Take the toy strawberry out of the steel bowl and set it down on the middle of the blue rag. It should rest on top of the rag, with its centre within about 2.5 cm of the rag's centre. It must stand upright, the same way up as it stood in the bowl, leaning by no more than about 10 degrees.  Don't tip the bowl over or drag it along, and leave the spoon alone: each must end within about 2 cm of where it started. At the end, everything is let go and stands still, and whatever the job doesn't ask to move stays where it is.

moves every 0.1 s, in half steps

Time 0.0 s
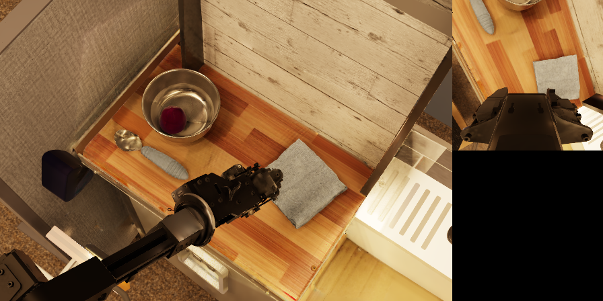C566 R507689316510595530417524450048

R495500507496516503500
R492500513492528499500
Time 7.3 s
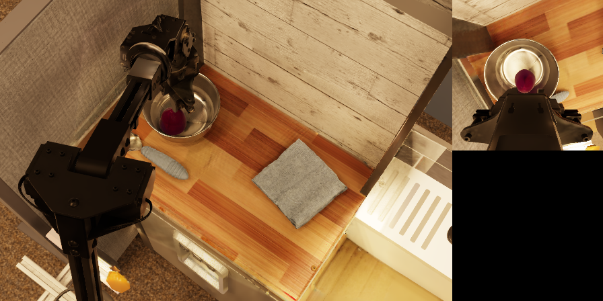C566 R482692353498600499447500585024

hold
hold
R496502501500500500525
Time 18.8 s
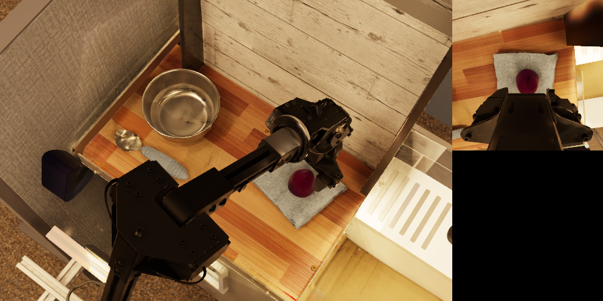C566 R528697326498600499433499574047

R503488504
R503488504
R503490504
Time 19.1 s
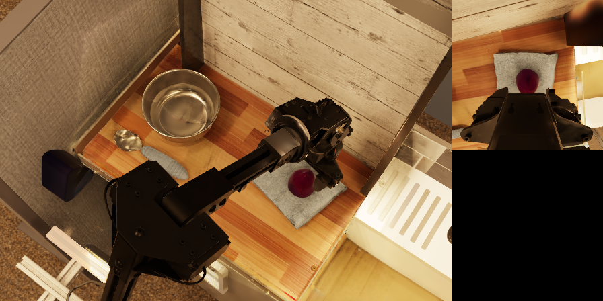C566 R528697326498600499433499574047

R503490504
R500492502
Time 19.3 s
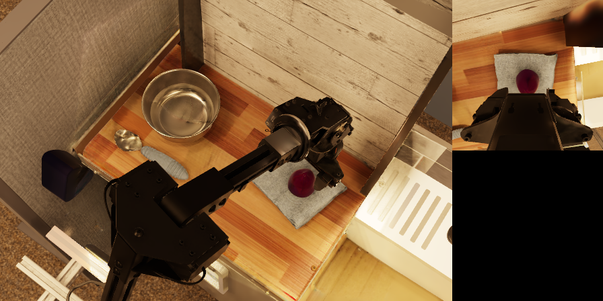C566 R528696326498600499433499574047

R500494502
hold
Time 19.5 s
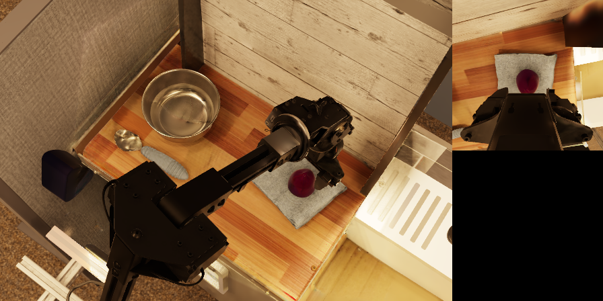C566 R528695326498600500433499574047

hold
hold
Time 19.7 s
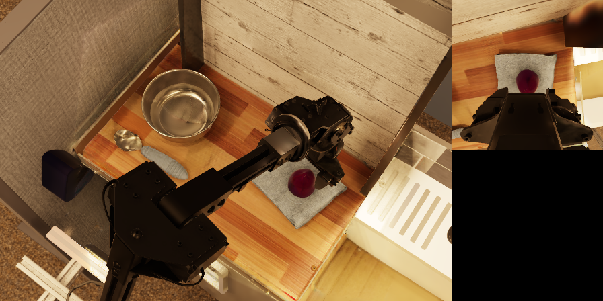C566 R528695326499600500433499574047

hold
hold
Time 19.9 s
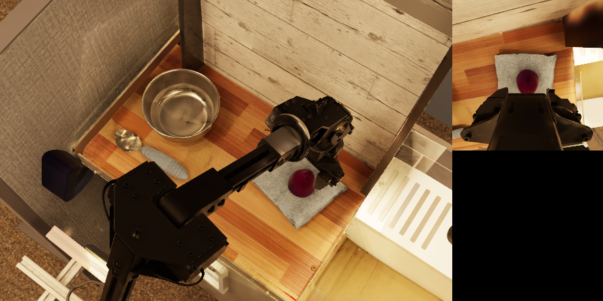C566 R528695326499600500433499574047

hold
hold
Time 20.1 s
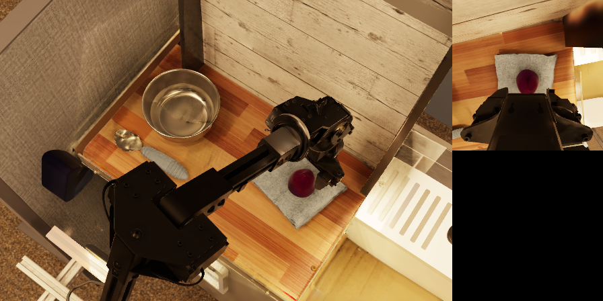C566 R528695326498600500433499574047

hold
hold
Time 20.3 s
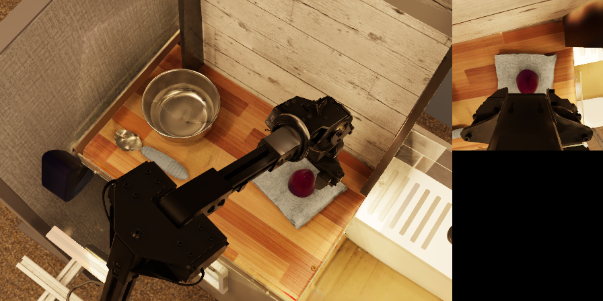C566 R528695326498600500433499574047

hold
hold
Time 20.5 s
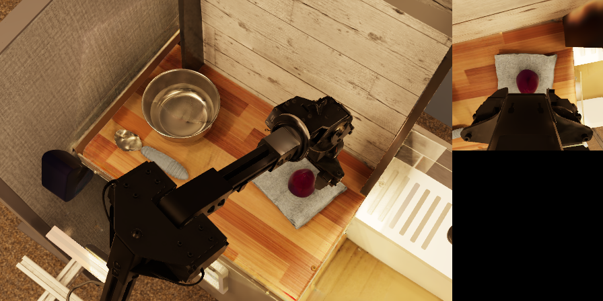C566 R528695326498600500433499574047

hold
hold
